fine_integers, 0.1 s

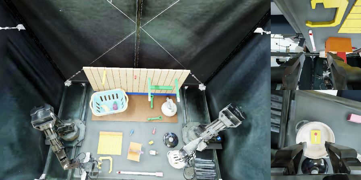R -169 -307 99, -21 -4 -98, -20 98 0, 43. L -228 208 118, -6 -78 -63, 100 -6 -3, 44. Camera -216 12 1228, 44 -1 -90, 2 -100 2
-16932,-30700,9947,3001,-29126,284,4324,-22804,20772,11789,17371,16647,-8607,4368

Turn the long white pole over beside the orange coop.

-16923,-30702,9927,3010,-29134,289,4402,-22736,21973,9792,17897,16453,-8124,4428
